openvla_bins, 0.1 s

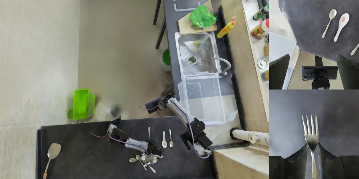R 131 453 1259, 12 37 92, -99 3 12, 19. L 372 321 1012, 19 57 80, -90 42 -8, 87. Camera 1348, 0 -17 -99

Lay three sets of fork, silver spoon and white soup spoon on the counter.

128 128 130 128 127 128 0 128 128 128 128 128 128 255
